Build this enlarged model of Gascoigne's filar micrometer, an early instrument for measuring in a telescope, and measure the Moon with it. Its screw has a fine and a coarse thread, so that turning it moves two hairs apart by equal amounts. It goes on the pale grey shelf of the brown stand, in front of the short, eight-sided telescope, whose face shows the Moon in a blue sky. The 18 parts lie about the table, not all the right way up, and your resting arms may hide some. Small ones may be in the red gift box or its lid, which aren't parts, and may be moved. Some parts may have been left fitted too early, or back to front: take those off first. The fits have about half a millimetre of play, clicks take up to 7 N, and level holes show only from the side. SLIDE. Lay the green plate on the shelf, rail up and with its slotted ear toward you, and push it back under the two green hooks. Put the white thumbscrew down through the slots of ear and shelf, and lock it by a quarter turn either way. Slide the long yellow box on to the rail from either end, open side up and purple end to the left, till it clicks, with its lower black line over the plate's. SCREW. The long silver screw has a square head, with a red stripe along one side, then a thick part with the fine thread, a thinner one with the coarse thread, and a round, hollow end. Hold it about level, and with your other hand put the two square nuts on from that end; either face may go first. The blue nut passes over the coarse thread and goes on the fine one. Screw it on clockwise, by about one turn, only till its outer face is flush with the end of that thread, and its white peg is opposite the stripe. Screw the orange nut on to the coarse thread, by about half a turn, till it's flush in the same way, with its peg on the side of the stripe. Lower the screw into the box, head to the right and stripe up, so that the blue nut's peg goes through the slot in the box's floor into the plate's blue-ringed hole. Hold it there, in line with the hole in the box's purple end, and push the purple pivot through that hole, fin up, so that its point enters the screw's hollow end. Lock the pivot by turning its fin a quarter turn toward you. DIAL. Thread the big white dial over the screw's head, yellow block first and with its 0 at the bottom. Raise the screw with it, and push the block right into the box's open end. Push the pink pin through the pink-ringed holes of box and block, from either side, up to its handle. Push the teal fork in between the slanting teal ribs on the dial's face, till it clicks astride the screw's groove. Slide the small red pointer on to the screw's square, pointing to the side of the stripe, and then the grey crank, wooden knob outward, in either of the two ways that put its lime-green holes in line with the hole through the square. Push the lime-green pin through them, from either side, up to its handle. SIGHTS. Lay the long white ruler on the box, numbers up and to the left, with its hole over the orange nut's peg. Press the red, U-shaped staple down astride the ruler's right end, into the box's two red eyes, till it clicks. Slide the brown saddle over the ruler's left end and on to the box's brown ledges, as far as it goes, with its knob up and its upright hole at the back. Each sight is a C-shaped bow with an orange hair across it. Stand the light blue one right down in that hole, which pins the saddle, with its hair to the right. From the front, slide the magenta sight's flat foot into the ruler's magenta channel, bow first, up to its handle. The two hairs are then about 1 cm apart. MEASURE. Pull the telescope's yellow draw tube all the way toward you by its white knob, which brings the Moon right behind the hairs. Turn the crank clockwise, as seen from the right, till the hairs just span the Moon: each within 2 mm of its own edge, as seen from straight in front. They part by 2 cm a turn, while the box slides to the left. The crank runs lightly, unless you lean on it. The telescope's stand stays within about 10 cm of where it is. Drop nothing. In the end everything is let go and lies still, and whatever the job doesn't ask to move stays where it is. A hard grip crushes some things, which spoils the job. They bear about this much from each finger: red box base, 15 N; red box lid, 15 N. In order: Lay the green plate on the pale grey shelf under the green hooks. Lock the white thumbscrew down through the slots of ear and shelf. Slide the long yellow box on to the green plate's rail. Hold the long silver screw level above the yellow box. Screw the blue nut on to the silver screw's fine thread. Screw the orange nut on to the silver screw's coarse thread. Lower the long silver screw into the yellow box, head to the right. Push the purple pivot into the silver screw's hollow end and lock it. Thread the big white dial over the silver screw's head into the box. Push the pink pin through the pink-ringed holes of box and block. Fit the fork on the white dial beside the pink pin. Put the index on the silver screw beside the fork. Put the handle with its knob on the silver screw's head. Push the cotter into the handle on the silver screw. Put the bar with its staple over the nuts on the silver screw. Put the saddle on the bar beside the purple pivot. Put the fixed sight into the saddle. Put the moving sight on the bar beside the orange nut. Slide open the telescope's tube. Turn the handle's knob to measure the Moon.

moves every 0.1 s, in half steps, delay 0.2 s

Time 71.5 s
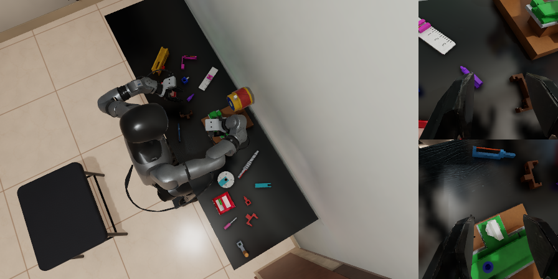C574 R499784342438577513495480598047e506741300 L468793387583556499509485402049e391762364

R497494497503512515500 L479504532496482507500
R497494497503512515500 L478504534496482507500
R493496499502512517500 L478502534495480509500
R493496502503510518500 L479502535496480507500
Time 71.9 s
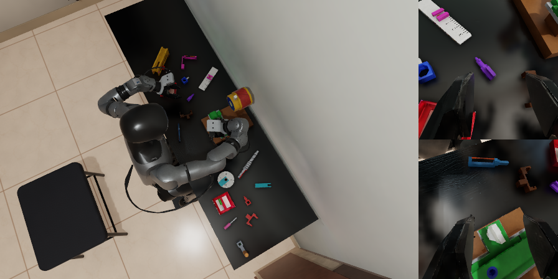C574 R498783341432571518503478598047e506742298 L465794392580560506520483403049e391763363

R496494499502510517500 L480502530496482507500
R496494499502510517500 L479502532496482507500
R496494499502512517500 L479502532496482507500
R494494498502512517500 L479502535496480507500
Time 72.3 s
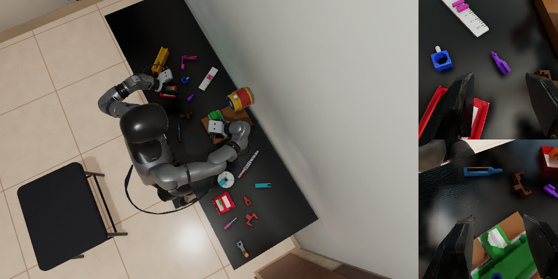C574 R498783341428565523511478597047e507743296 L462794396577563513529483406049e392762364

R496494499502512517500e502500491 L478502534496480507500
R494494501502510517500e501500496 L479502532496482507500
R494496498502510517500 L479502532498482509500
R496494499505510517500 L479502532498482509500
